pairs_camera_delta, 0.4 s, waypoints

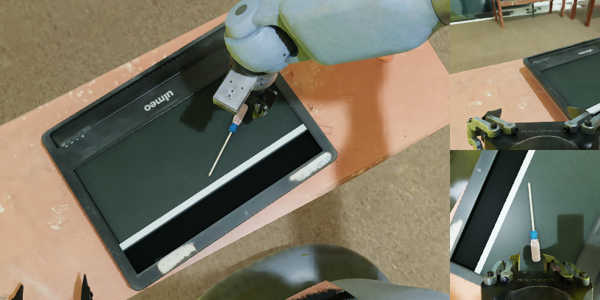R 38 -75 1032, -3 26 96, -85 -52 11, 37. L -286 216 935, -13 -65 75, 99 -16 3, 103. Camera 1095, 0 -22 -97

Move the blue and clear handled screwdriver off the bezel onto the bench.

R: position x=-17 y=+0 z=+2 rotation rx=+2.3 ry=-0.1 rz=-6.4 grip=-1
